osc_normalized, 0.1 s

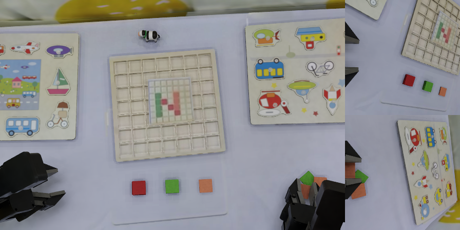R 191 -241 48, 65 -21 -73, -27 -96 3, 24. L 219 220 71, 17 -48 -86, -94 -34 0, 35. Camera 158 5 837, 23 -1 -97, -4 -100 0

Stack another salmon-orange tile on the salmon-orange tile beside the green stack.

[0.002, 0.010, -0.002, -0.011, 0.009, 0.037, 0.68, 0.000, 0.000, 0.000, 0.000, 0.000, 0.000, 0.34]
